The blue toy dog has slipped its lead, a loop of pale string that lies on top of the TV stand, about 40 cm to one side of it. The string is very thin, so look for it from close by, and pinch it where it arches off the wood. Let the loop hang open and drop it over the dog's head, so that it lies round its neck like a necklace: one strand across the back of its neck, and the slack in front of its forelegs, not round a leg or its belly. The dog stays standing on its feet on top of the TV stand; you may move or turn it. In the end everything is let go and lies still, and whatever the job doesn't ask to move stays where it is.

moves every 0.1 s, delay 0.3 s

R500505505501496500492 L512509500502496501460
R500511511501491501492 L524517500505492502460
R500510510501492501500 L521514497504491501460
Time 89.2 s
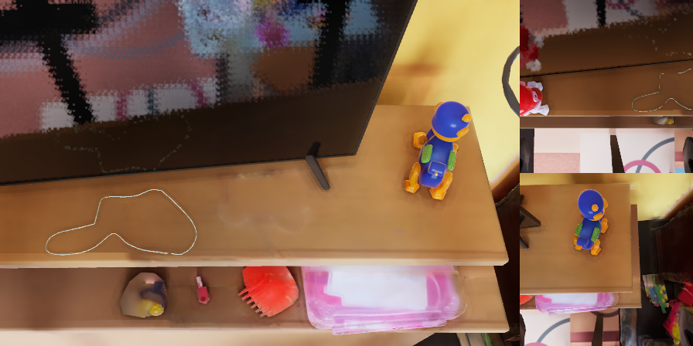C562 R586601322497587549600502503099 L409604318500590544600499502098

R499511512502489501500 L518512494506487501471
R498512514502487502500 L520514497508485503483
R498513514502487502500 L523518495506485502500
R497514516502486502500 L521519496506482503500
R496515517503485502500 L520520499508480503500
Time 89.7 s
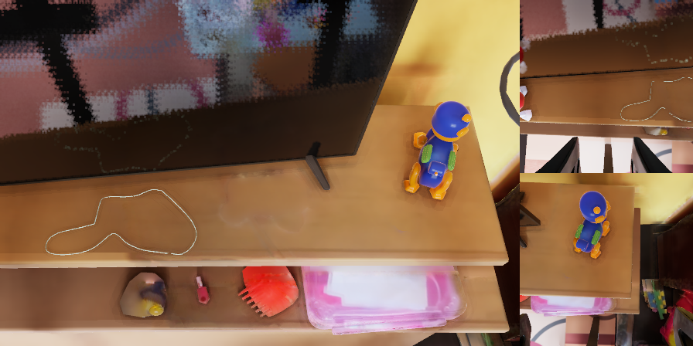C562 R587604325494587549599502510092 L419611319497587549600500507032

R497516517503484503500 L522521499509480503500
R496511512502487503500 L509512499508483503500
R496511512502487503500 L508511500509482503500
R496511515503486502500 L514514503510483503500
R497515518503484503500 L522521503510482503500
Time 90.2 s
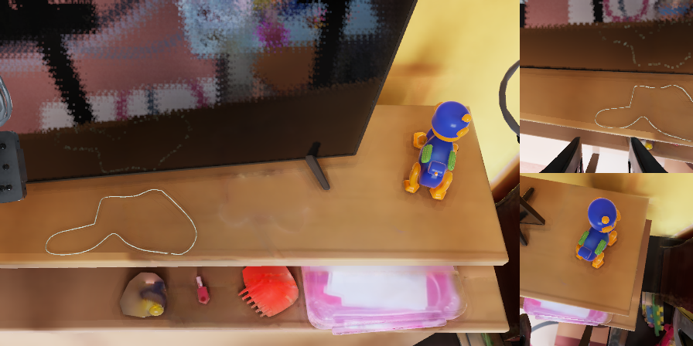C562 R587611330485586549597503525092 L434621318488584553598502519031

R497512513502487503500 L511516503507485503500
R497512513503487503500 L510516504508484503500
R497511515504486502500 L515517506510485503500
R497515517504485503500 L523524507510484503500
R497518517503484503500 L522528507510484503500
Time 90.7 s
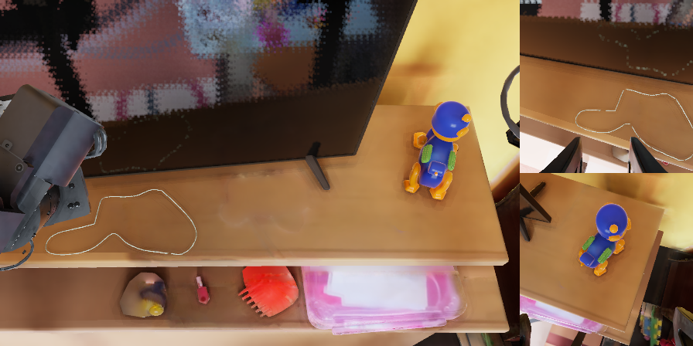C562 R587616335477585547592504538091 L443629318478580556594503533031

R497517517503483503500 L521526509511483503500
R497516518504483503500 L521525509511484503500
R498508514504487503500 L513514508510488502500
R498506515506487503500 L516511511511489500500
R498505518507486503500 L520511515513489499500
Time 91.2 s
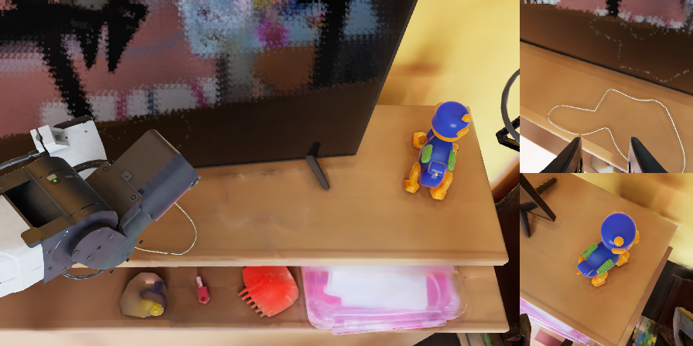C562 R587623341468585543584505553091 L454642320466575557588504547031

R499507521507485503500 L525517516512489500500
R500508524507483503500 L526521516511489501500
R500506526509482502500 L527520518512489500500
R500503523509484502500 L523516517511491500500
R499505521508483503500 L521515516511492500500
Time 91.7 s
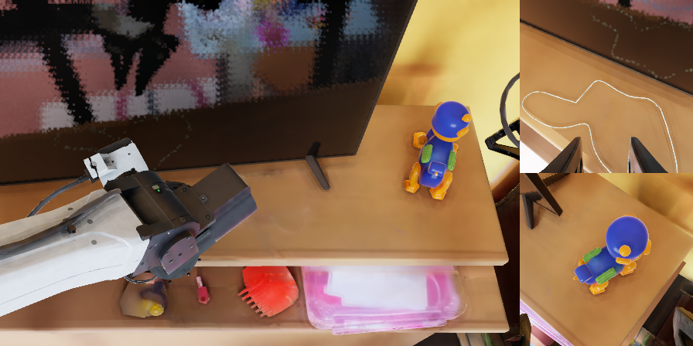C562 R587631346458583536574508567091 L463654323455569557580504559031

R499504521507484503500 L520513516510493500500
R500505520507485503500 L518512515509494500500
R500501516507489503500 L513508511508496501500
R499499514507490503500 L510505509507496501500
R500498514507491503500 L510503509506497501500
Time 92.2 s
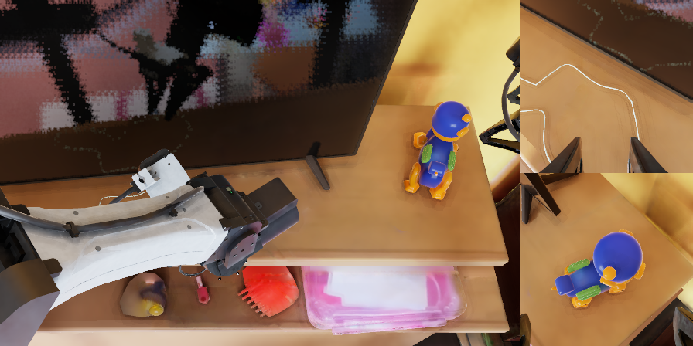C562 R587637353451582531561506579091 L471664328449565557574500567031

R500499514506492503500 L510504509505498501500
R500500512505493503500 L509503508505498501500
R500499511505494503500 L508502507504499502500
R500498511505494503500 L508502507504499502500
R500498511504494503500 L507502507504499502500
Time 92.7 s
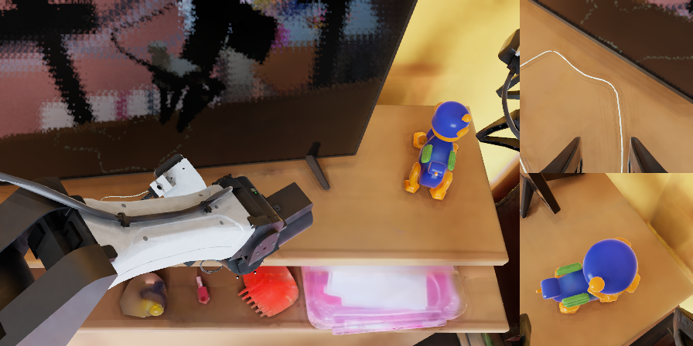C562 R587640356447580528551504586091 L475669330447563557571497571031

R500498511504494503500 L507502507504499502500
R500497510504496503500 L506500506504500502500
R500496508504498503500 L505498505504500502500
R500494507504499503500 L504496504503501502500
R499494506504499503500 L503495504503501502500
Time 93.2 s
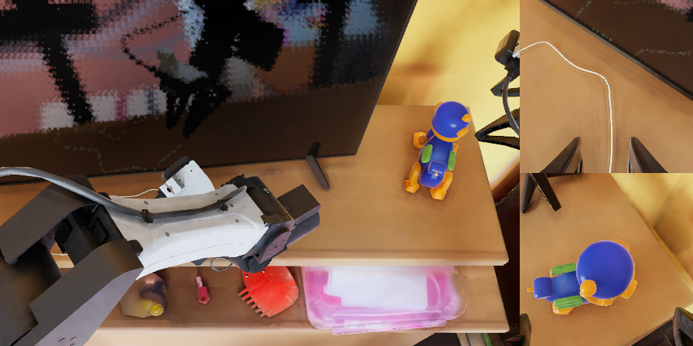C562 R588642358445580525545503589091 L477672331445562556569496572031

R500494506503499503500 L503496504503501502500
R499494506503499503500 L503496504502501502500
R500495506503500502500 L502497503
R500498503 L501498502
hold
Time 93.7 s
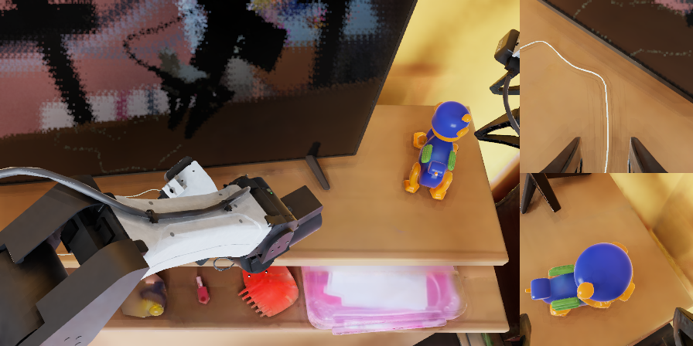C562 R587641359444579525544502590091 L477671331445561557569495572031

hold
hold
hold
R496509502500499500500 L492509506
R491517503500498500500 L483517513
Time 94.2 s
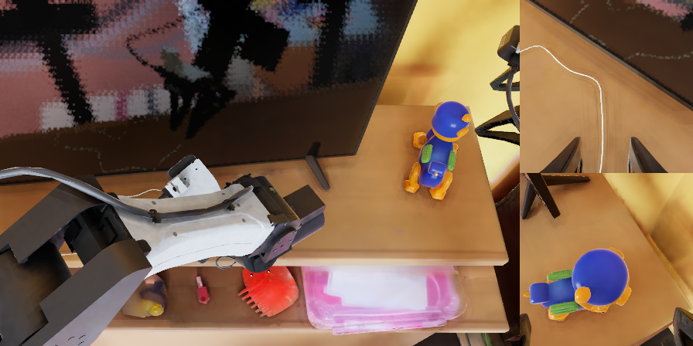C562 R587640360442577526544502590091 L478671332444559558569495572031

R487526502499497500500 L479521513
R483533498496496501500 L471520512496499505500
R476536499495497501492 L477515508497500505500
R472537501496498501492 L483512504497500504500
R475530499495499501492 L487508500497501504500
R479525496494500502495 L488506499497500503500
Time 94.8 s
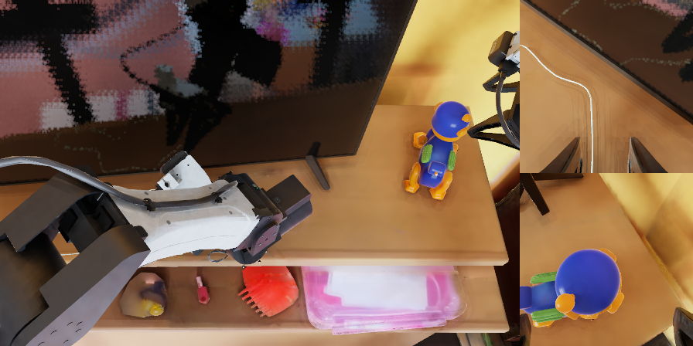C562 R586646362443577528542498591089 L475675337446560559569491572031

R486518495495501501493 L489506499497500503500
R490514494495501501495 L489505499498499502500
R491511494495500501500 L489505499498499502500
R492510494496500500500 L489505499498499502500
R492510494496500500500 L492504499
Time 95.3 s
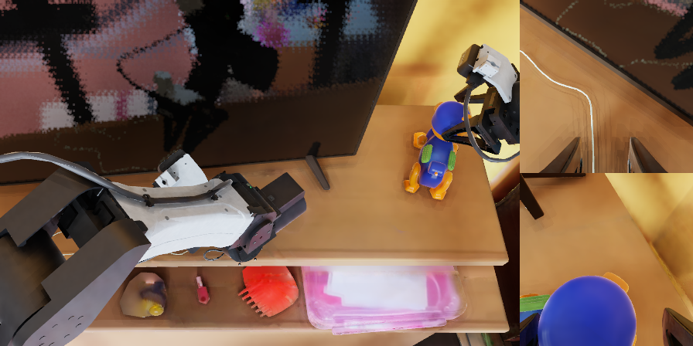C562 R580653365442577527541498591076 L474677338445559559570493571031

R492509494496500500500 L496503500
R492509494496500500494 L498502500500500500486
R494507496497500500494 L499501500500500500486
R497505497498500500475 L499501500500500500477
R500503499499500499477 L500500500500500500483
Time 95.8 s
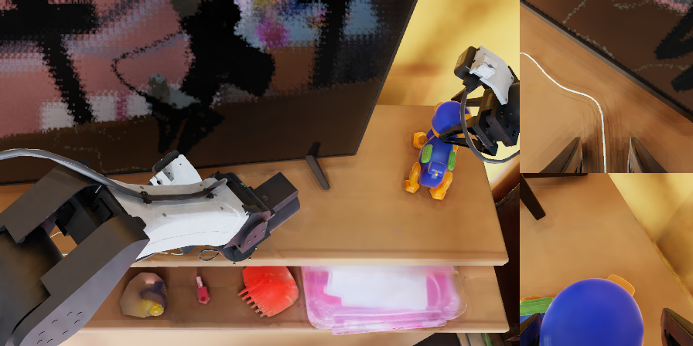C562 R579655364441577525541501591072 L471678338444559558569495572023

R500503499499500499489
R500503499499500499493
R500502499499500499493 L499495500
R500502499499500499493 L499490500
R500499499 L501475499
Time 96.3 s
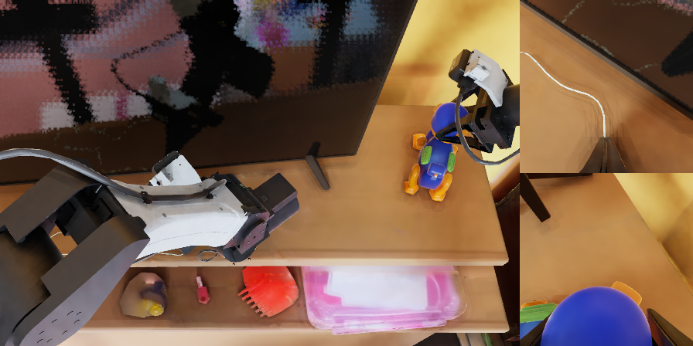C562 R578656363441577525541502591055 L471678338444559558569495572000

R500496499 L503463497
R501496499 L507460501503500497500
R501494501 L514455504506500493500
R501492501 L515456503507500492500
R501491501 L513459502506500493500
R501490501 L513463502506500493500
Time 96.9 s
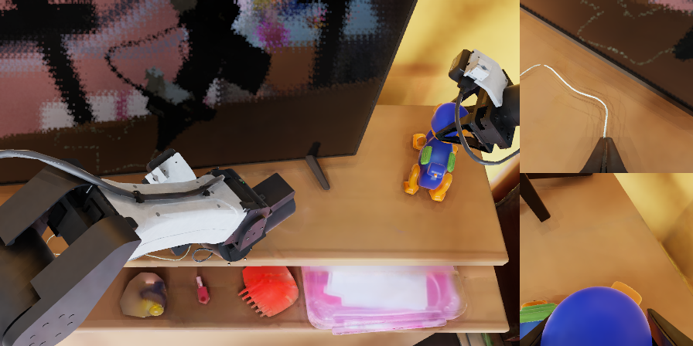C562 R578656363441577525541502591055 L468674336440559555569504572000

R501489502 L513467502506500493500
R502489503 L513469501506500493500
R502488504 L513470501506500493500
R502488504 L513472501506500493500
R502485505503500499490 L513475502506500493500
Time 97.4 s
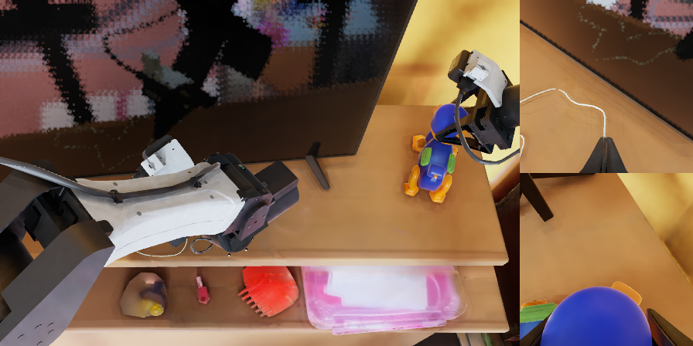C562 R577656363441577524541503591055 L468666335440559554569503573000

R502482505503500499490 L513477502506500493500
R502481505503500499490 L512479502506500493500
R502481507504500500490 L512479502506500493500
R502481508505500500490 L511479502506501493500
R501481509506500500490 L511480502505501493500
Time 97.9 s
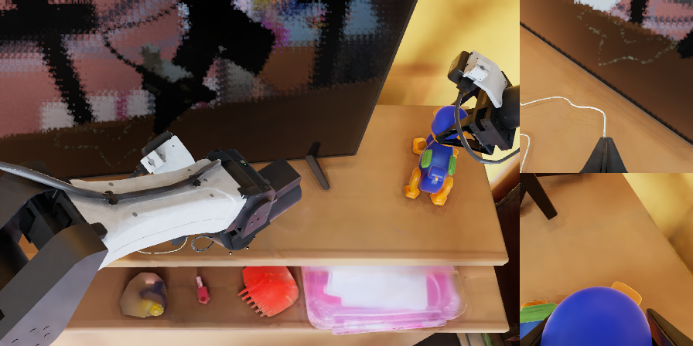C562 R577656362442578522541505591055 L469664335440558554568503573000

R501481509506500501490 L510482502505501494500
R501482509505500501490 L506490502503500496500
R501481508505500501490 L502498500
R500484507505500501490
R500489504503500501490
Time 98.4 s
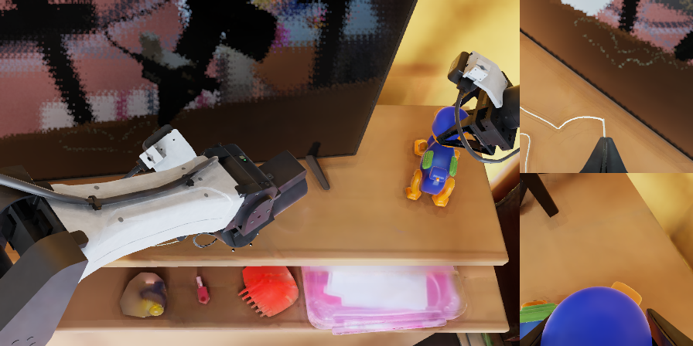C562 R578655361442579521541505591055 L471658336443559558569496572000

R499491502
R499492502
R499494501
R499495500
R500495500
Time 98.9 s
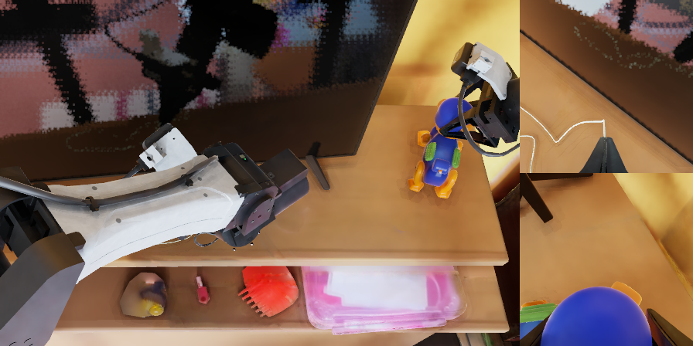C562 R578652363443579524541502591055 L472658336444559558569494572000

R500496500
R500496500
R500497500
R500497500
R500497500
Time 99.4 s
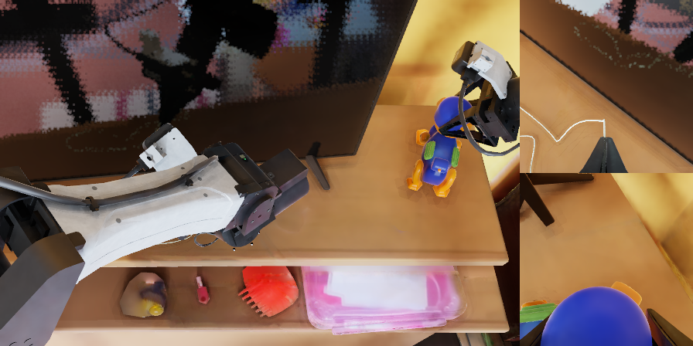C562 R578652363442578524541503591055 L472658336444559558569494572000

R500497500
hold
hold
hold
hold
R495499493500502500490 L501496499501503498500
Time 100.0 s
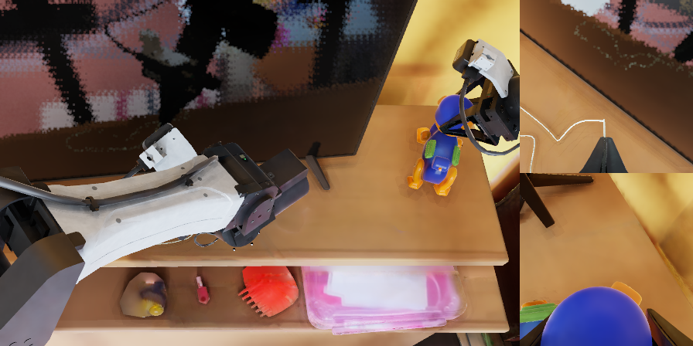C562 R578651363442578524541502591055 L472658336444559558569494572000

R490497486500504500490 L501491499502506496500
R480498474499508500490 L500485497503509495500
R473502466497510501490 L499481496502511496500
R477508470494509501490 L498486496500509499500
R478512470492511501490 L497489495500510500500
R477516471493514500490 L498491496500510499500
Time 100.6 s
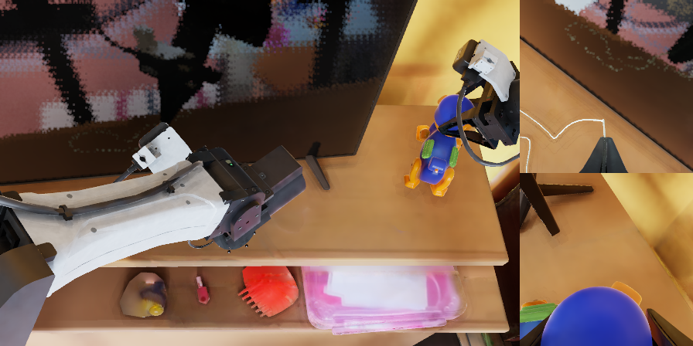C562 R573646358443576532545496589055 L473654336453560565572483568000

R476517469492514499490 L497490495500510499500
R473514470492516499490 L498487496501511498500
R473515473492518499490 L498488496501512498500
R474517473491518499490 L497490495500511499500
R474518476491520499490 L497489495500511499500
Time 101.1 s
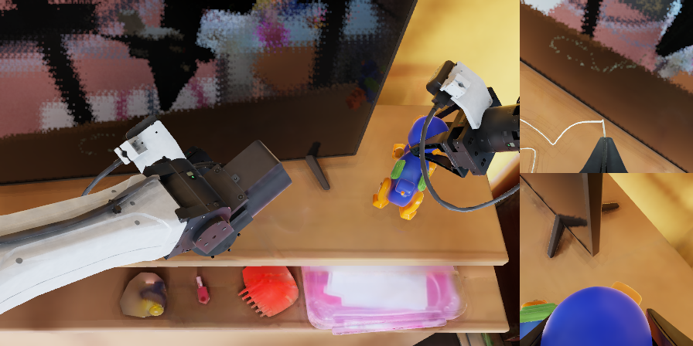C562 R562645349445575538554497584055 L474649336464560572577475559000

R473519479492523498490 L498490496501512498500
R476520482492523498490 L498491496501511498500
R477521486492524498490 L497490496501512499500
R477521491493526497490 L496490498501512498500
R481520493494524496490 L495493498501511499500
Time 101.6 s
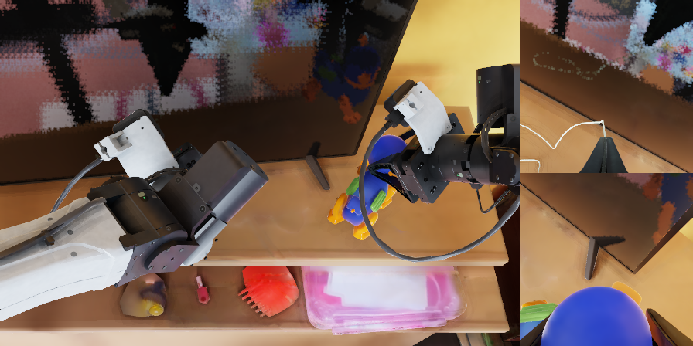C562 R546644339450574545567499575055 L475642334480557579581464546000

R481520497495526496490 L496492498501511498500
R480519501497528495490 L497492498502512497500
R486520503498525495490 L497495499501510498500
R485522508498525495490 L497493498501512498500
R482520514500527495490 L499491498502514496500
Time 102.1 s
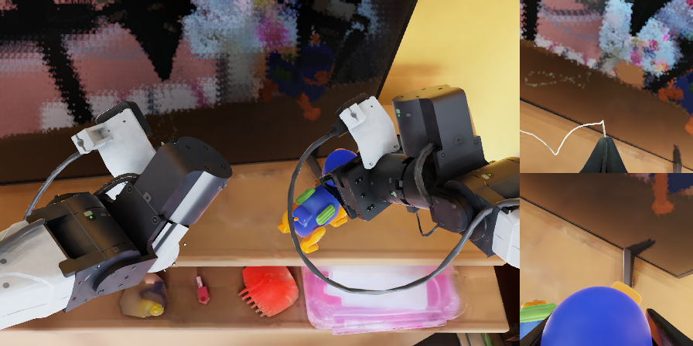C562 R531645334459576550580503560055 L475635334496553585583455533000

R476518516501526495490 L499487498503516494500
R477516518503525496490 L501485498504517494500
R485514518504522496490 L504486498504517494500
R491515516504519496490 L506488497504518495500
R499512514504515496490 L507488497503518494500
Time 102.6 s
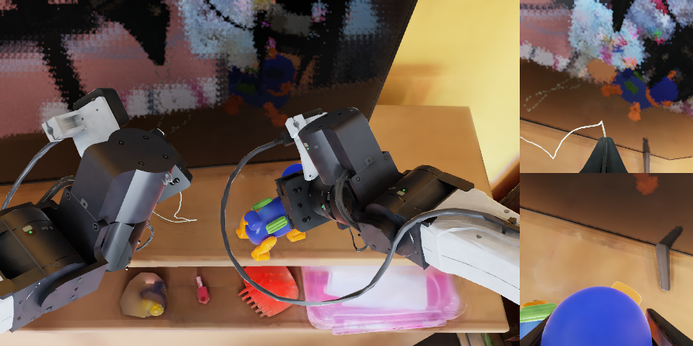C562 R517651332472580553591504542055 L475626334513546588581444517000

R503511512504511496490 L508486497504518494500
R505509512504508496490 L511484497504519493500
R505508511504506495490 L513483496505519493500
R505509510504505495490 L515483496504519493500
R505509509504505494490 L517482496504518493500
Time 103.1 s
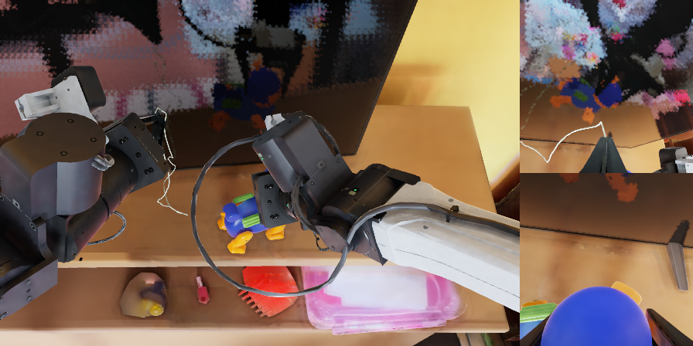C562 R513654334479580556596505529055 L476616334534535587574433498000

R505510509504505494490 L518483497504516494500
R506510508503505494490 L519479499505514494500
R505508507503504495490 L517479500505512495500
R505504505502503496490 L516478502504510495500
R504504503501502497490 L514482504504509496500
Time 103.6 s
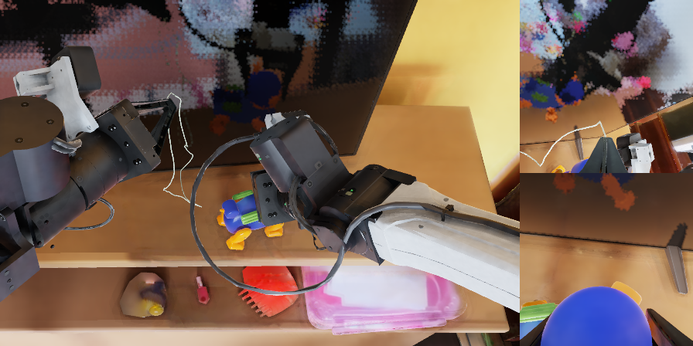C562 R513655335481579558596504527055 L480609333553526581565426481000

R503504501 L513484504503507497500
R502504500500500498532 L509489504502505498500
R502504499500500498532 L506491504502504499500
R501503499499499499518 L504494504501503499500
R500501498 L503495504
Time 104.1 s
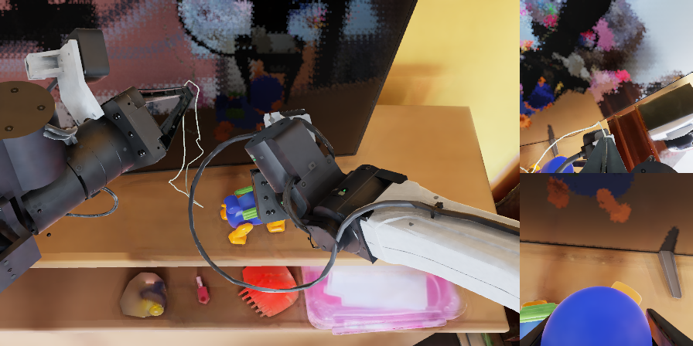C562 R513655337485578561597500524061 L485603333562519576558424472000

R500489489 L502495505
R500478480499499500500 L502495505
R502465474 L501496504
R502451476503501505500 L501498502
R502453482504502506500
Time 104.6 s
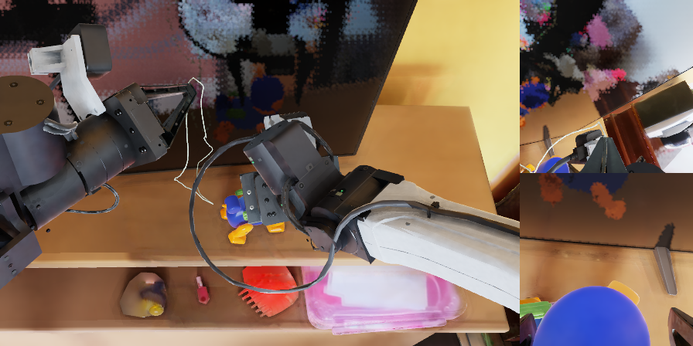C562 R515657335488580559597497524085 L486602333564519575557423471000

R510459483505501507500
R520466481504500507500
R526470479503499506500
R535481478502497506500
R539491480501495506500
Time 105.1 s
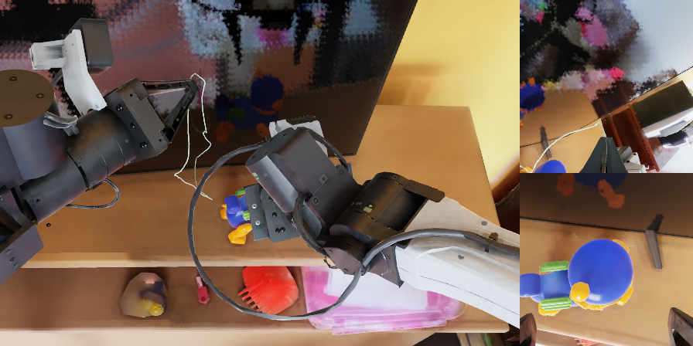C562 R516643326485579560597498526085 L487601334565518574556423470000

R542496481501494506500
R540496483501491507500
R538499484502489508500
R537500485502488509500
R520504486500488506500
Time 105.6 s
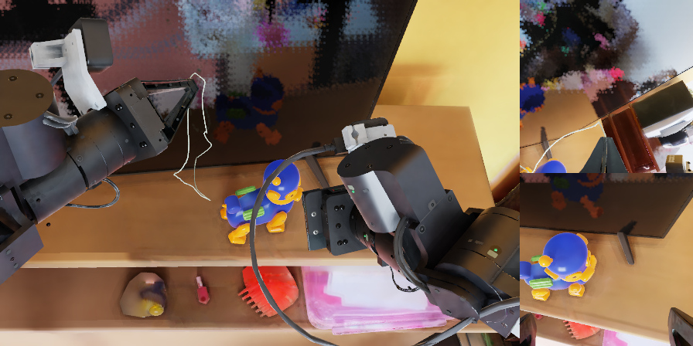C562 R531633320477572565596506527085 L487601334565518574556423469000

R517504486501486507500
R522506486501485509500
R531504486502485511500
R513501485502484509500
R509502484502481510500
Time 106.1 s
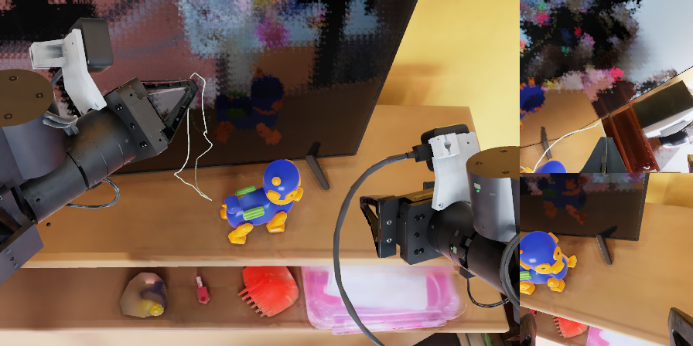C562 R548630318469566568594513531085 L487601334565518574556423469000

R514503485503480511500
R521502486505482513500
R507500487506480512500
R500497488507480512500
R501493490508482511500
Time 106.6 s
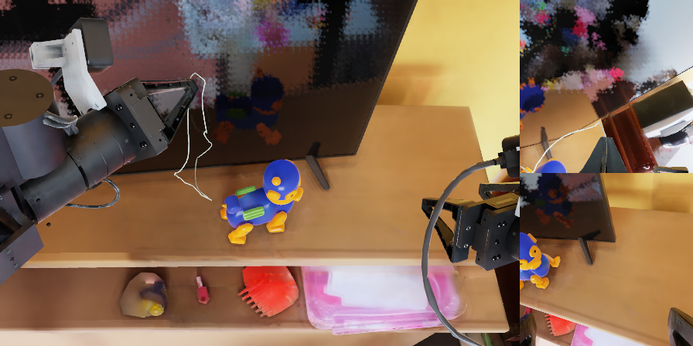C562 R564628317460559570591521535085 L487601334565518574556423469000

R504489494510485510500
R503483498512487508500
R502481499513489506500
R501481499512491505500
R502483499511492505500
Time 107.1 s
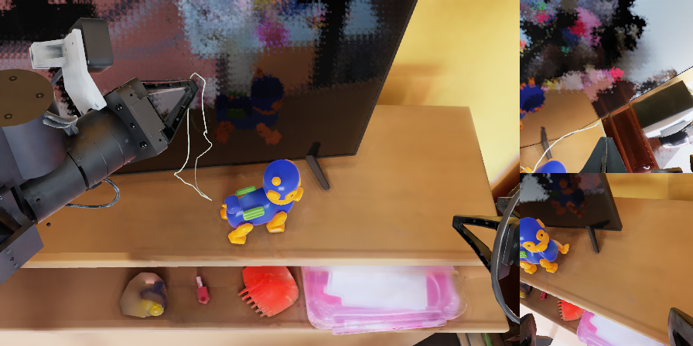C562 R571632314445555563583532545085 L487601334565518574556423469000

R502484499510493506500
R503485500510494505500
R504485500510495505500
R501484501510496504500
R499485501509497503500
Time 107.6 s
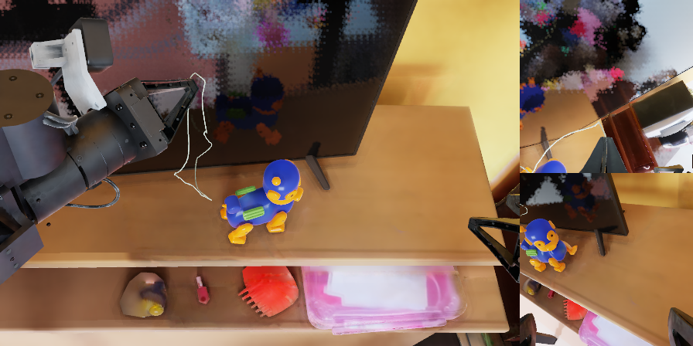C562 R575631314438550561578534552085 L487601334565518574556423469000

R497486501508498504500
R497487500506499504500
R497487500505500505500
R497488500505500505500
R497489500504500504500
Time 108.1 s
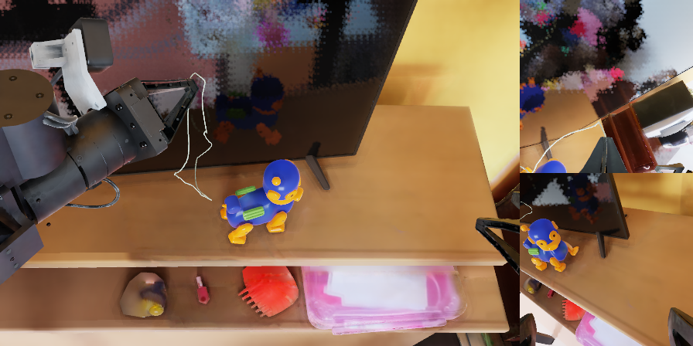C562 R576630314436547561576532556085 L487601334565518574556423469000

R497491500503499503500
R498494500
R500497500
hold
hold
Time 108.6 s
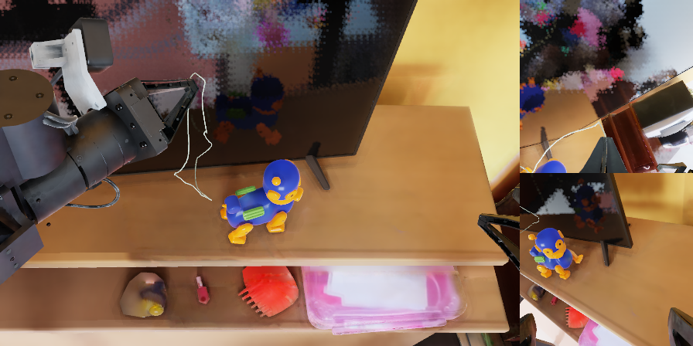C562 R575627315434542562575532558085 L487601334565518574556423469000

hold
hold
L509501501
L518503501
L527505501
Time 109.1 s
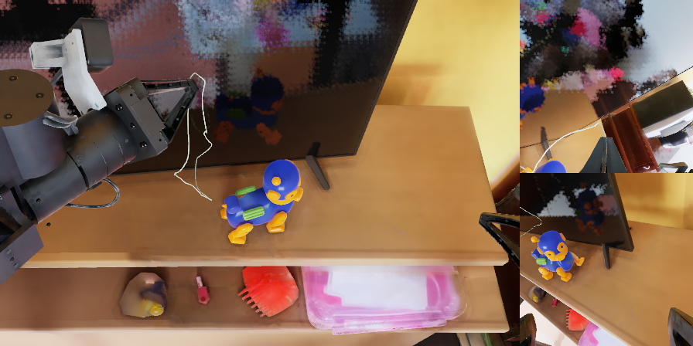C562 R575627315434541562575532558085 L487601334565518574556423469000

L533507500
L534509501
L534512501
L533516501499497500500
L533518501499497500500
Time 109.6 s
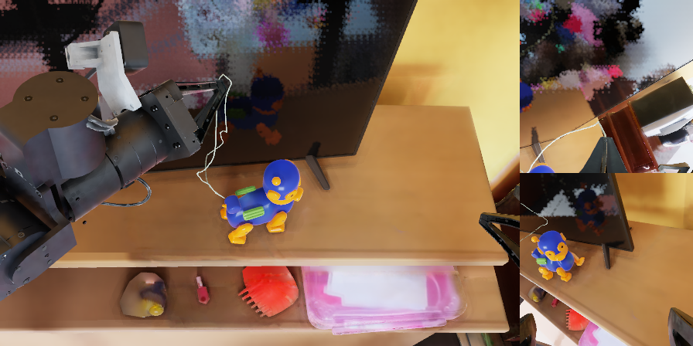C562 R575627314434541562575532558085 L495603335566517573556424468000

L534516501499497500500
L536512501498497499500
L539508500499497499500
L541506500499498498500
L528505499
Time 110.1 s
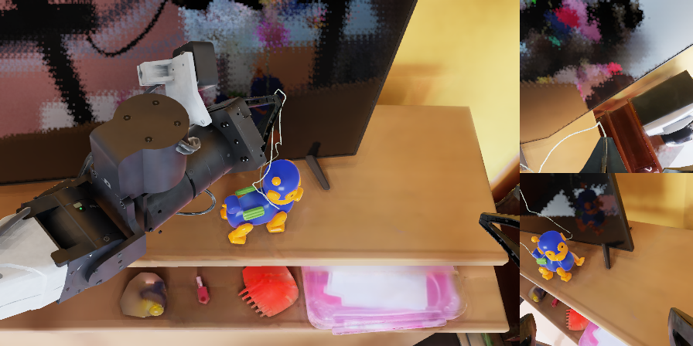C562 R575627315434541562575532558085 L511610335566518573557425467000

L527508500
L532508500
L530508498498499499500
L531516497497501500500
L533517499497501500500
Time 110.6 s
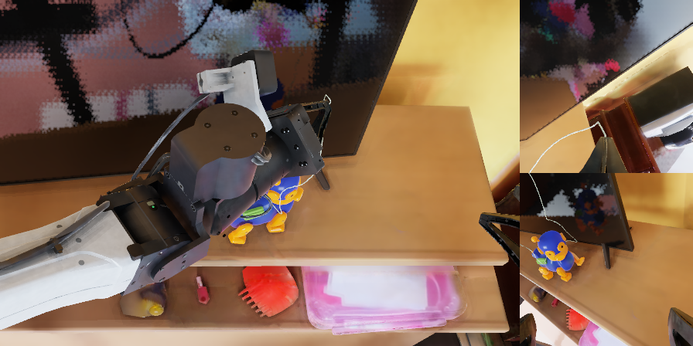C562 R575627315434541562575532558085 L525612336565517574557424468000

L532518498497501500500
L533522496497503502500
L534524496498504502500
L533522497498504503500
L534529495498506506500
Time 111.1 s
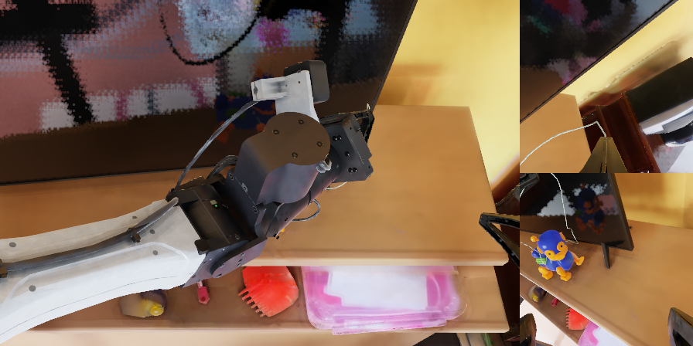C562 R575627315434542562575532558085 L538618337566519572557424468000

L535531494498507508500
L533531493499508508500
L532536492499509510500
L531539491499510512500
L529536490499510512500
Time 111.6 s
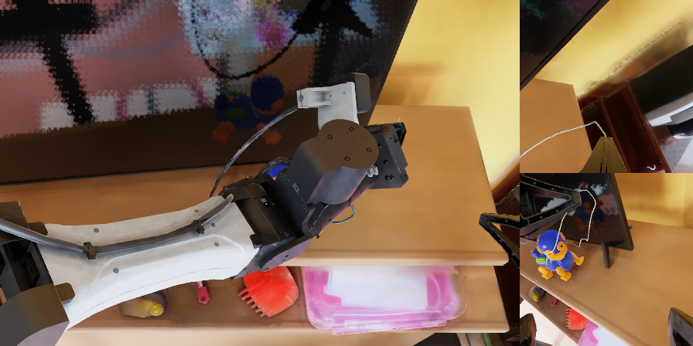C562 R575627315434542562575532558085 L550627339568523569559426467000

L528539488500511513500
L527541487500512513500
L523538487500511512500
L520542487500512513500
L518545486500512515500
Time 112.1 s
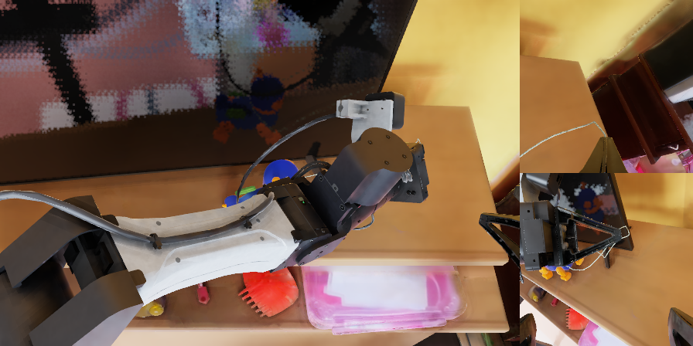C562 R575627315434542562575532558085 L560640339570534562565435462000

L515538487500511513500
L509541486501511514500
L506542485501510515500
L505536486501509512500
L502535487501508512500
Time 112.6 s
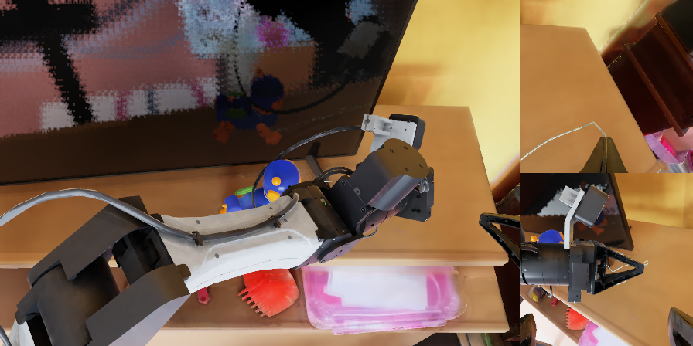C562 R575627315434542562575532558085 L566654338570545555570446454000

L499532487501507511500
L498530488501507511500
L499527488500506509500
L498526488499505509500
L498525489499504508500
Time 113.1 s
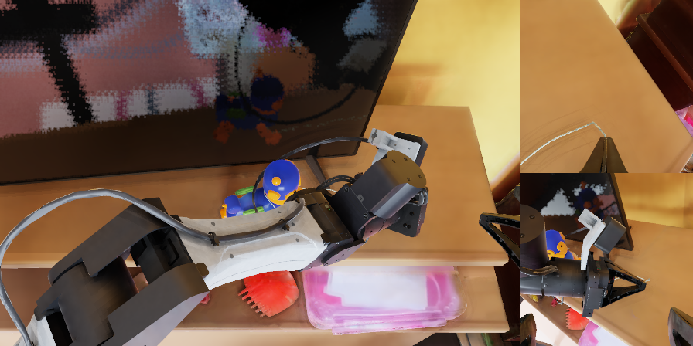C562 R575627315434542562575532558085 L565665337567554550574457448000

L498522490499504507500
L498521490499504507500
L498521490499504507500
L497521490499503507500
L497521491499503506500
